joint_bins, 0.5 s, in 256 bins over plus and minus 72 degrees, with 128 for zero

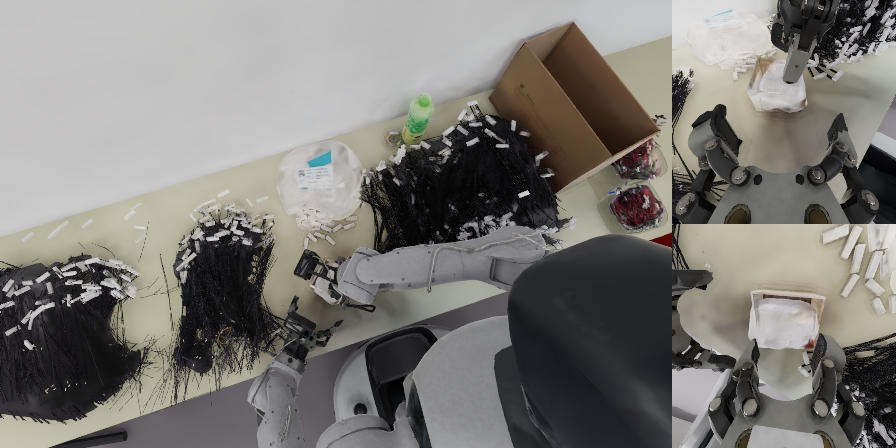R joints -31 -98 5 -73 -41 34 75, 324 171 73, 17 18 -97, 74 -68 0, 75. L joints 118 -62 -92 -91 93 -37 32, 270 237 51, 69 -68 -26, -70 -71 0, 121. Camera 186 221 1156, 25 -8 -96, -31 -95 0

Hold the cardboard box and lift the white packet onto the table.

132 128 124 128 134 130 125 157 124 129 133 132 127 131 128 255
